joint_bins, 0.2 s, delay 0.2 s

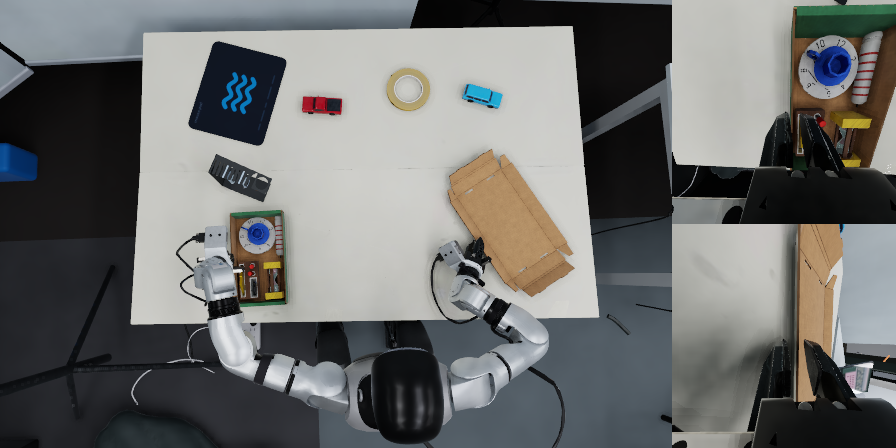R joints -35 -62 56 -19 57 57 -60, 293 -257 17, 74 -40 -54, 31 -51 81, 18. L joints -70 84 -56 31 -60 74 -32, 276 373 91, 25 1 -97, 2 -100 0, 11. Camera 224 109 1222, 11 0 -99, -4 -100 0

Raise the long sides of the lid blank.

128 128 128 128 129 128 128 55 128 128 128 128 128 128 128 33
